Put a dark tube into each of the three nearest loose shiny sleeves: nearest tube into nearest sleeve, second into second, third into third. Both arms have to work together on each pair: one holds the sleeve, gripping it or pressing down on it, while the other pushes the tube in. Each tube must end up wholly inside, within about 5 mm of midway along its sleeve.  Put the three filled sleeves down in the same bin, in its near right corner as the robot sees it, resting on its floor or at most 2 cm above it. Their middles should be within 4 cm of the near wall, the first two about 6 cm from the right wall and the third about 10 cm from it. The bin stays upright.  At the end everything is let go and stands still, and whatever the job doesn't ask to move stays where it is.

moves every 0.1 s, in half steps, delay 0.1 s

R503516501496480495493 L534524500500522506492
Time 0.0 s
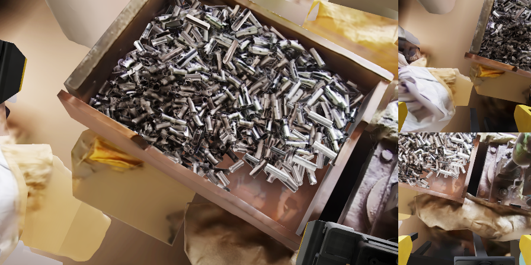C568 R541598260511588547596503472094 L438600312511589545596502473094

R504534505492462490493 L566550498502544512492
R505544507491444486491 L590564495504560516487
R500542506491434486494 L593560490506566517491
R500542504491430486491 L593554490509568518488
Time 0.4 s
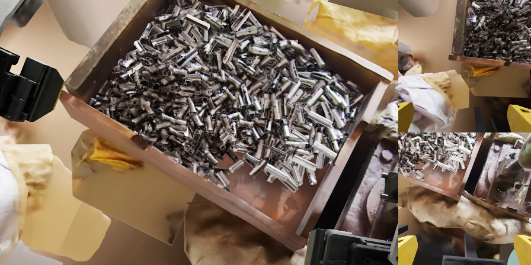C568 R542605261509590543599497486083 L450610312516590540588505452080

R496542506492426486493 L591554491509570518492
R497542508492426486490 L591558493508570521488
R497542508492424486493 L592564495506570521491
R498542507493426488491 L593572497504570522487
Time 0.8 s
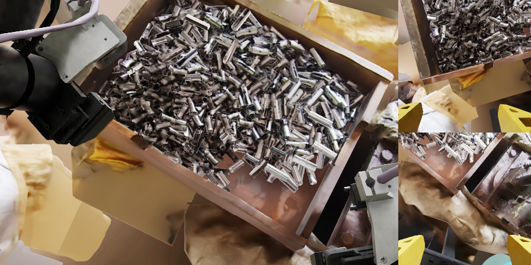C568 R543613261502592538598490519070 L466620311523591535564514424064

R499544509492426486493 L593572497506572521491
R498546511491426486490 L593572497505572519488
R498546511491426486493 L593572497505572519492
R500546511491426488491 L595572496505574519488
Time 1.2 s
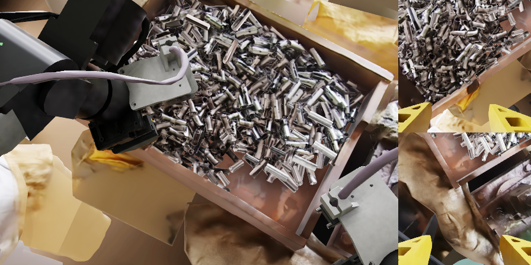C568 R544620262496595531585486552057 L482632311525593528531520407048

R502546510493428488494 L594572494505574519491
R504546511493428488491 L597568495505576519488
R504548509491428488493 L601560502508576516491
R504548509491430488490 L609550510511576511488
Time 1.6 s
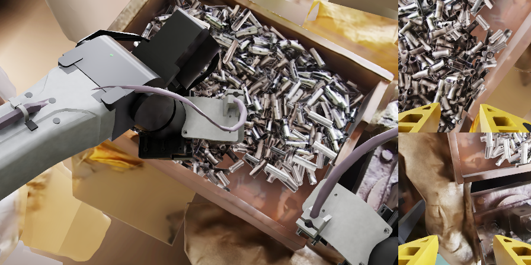C568 R545628263493597523561486578046 L496648308521596517492518402032

R504548509491430488493 L609548510510576509492
R506548510493430488491 L595548509507566508492
R508548510491430486493 L585548508507556506495
R511548506490430485490 L562544511503538503500
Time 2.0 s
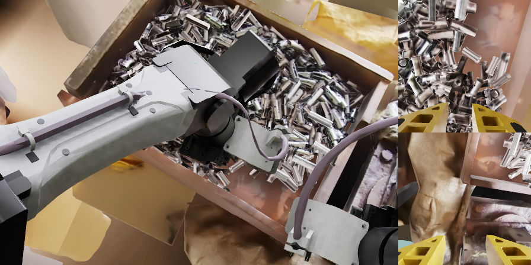C568 R546636265492599515530488595033 L511659308518598510458516411019

R511550506490430485494 L545542513503524501500
R513550506491430482491 L530522512504514499500
R513550506489430483493 L525504510505510496500
R508534503493448488500 L524490508504508494500
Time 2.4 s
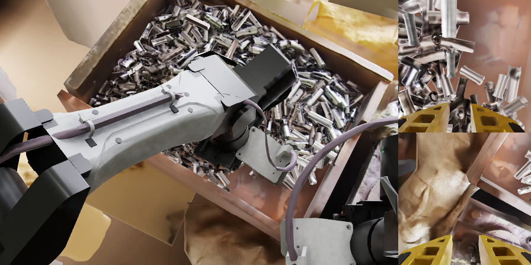C568 R547644266495600507498493600020 L515668309515599507448513416018

R505518502495468491500 L524488508504506494500
R501506502500482496500 L523488509504504494500
R501504502500490496500 L522488507504504494500
R501502502499494498500 L517492504502504495500
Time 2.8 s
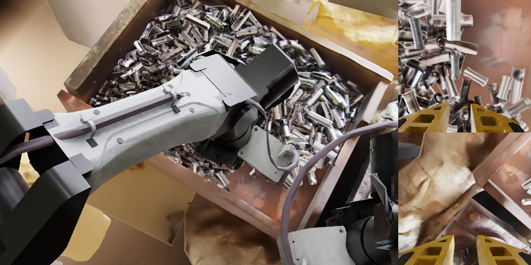C568 R548647266498600504482496598019 L516667309516598508447515417018

L510496503
L505498502
L504500499
hold
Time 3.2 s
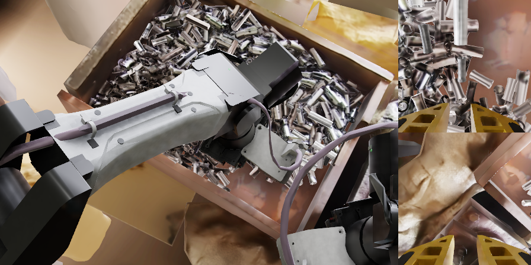C568 R548648266498600504480496598019 L517666310517598509446517418018

hold
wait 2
L505508496497498497500
L509514495494498496500
L508520493492496497500
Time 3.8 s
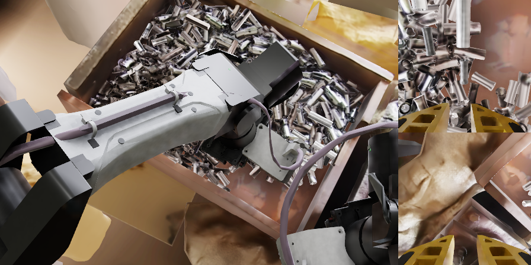C568 R548648266499600503480497598019 L518666310519598508446517418018

L503518492491496499500
L502516493494496500500
L502514495494494500500
L503516497496492500500
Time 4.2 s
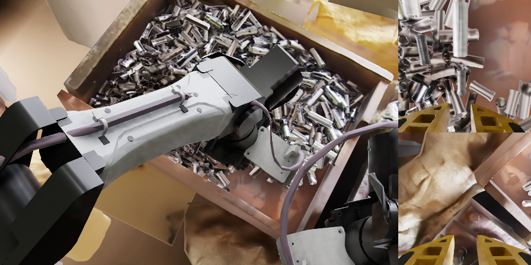C568 R548648266499600503480497598019 L519669309519598505446515417018

L506516498496492500500
L503510497496494500500
L499506496496494500500
hold
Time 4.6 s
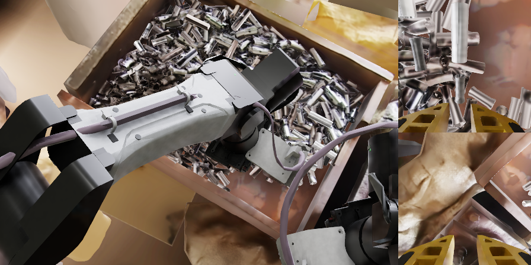C568 R548648266499600503480497598019 L520672309519598504447514416018

hold
hold
hold
L498502501
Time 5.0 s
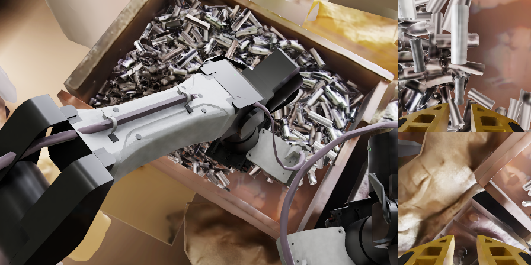C568 R548648266499600503480497598019 L520672309520598504448514416018

L499504503500496500500
L499510503
L498516501
L496522500497498503500
